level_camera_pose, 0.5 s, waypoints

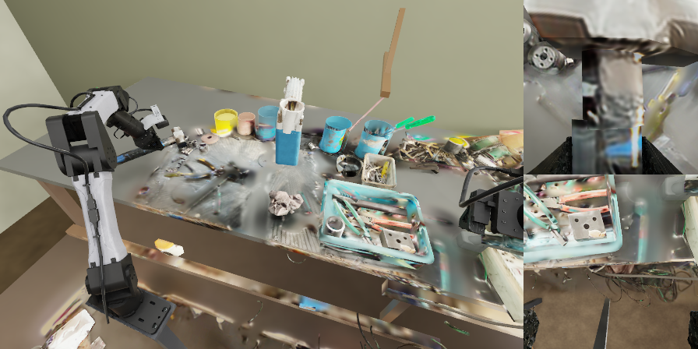R 400 360 238, 16 89 42, 93 1 -37, 94. L -376 547 727, 40 86 32, 51 8 -85, 40. Camera 666, 0 69 72, 100 0 0
R600590309516589542593501463094 L406637432540586532551508415040

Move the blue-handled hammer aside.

L392653431542587525555497417000
